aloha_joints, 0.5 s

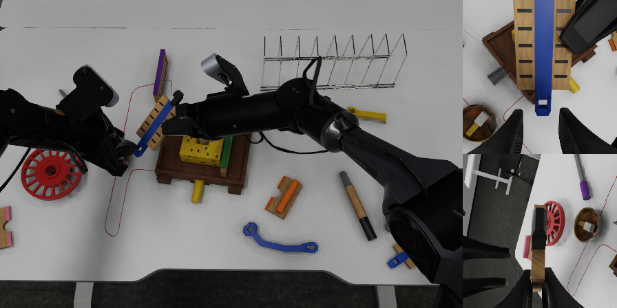R joints 29 116 -81 79 46 -33, 341 99 199, 7 89 -45, 26 -45 -86, 7. L joints -7 82 -59 -32 54 54, 308 179 202, 27 -46 -85, -73 -67 13, 27. Camera -7 -10 853, 42 1 -91, 2 -100 -1
[-0.129, 1.424, -1.024, -0.563, 0.944, 0.942, 0.27, 0.509, 2.020, -1.410, 1.379, 0.803, -0.577, 0.07]

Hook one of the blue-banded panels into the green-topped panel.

[0.173, 1.072, -0.750, -0.723, 1.000, 1.135, 0.27, 0.499, 2.036, -1.465, 1.345, 0.812, -0.419, 0.00]
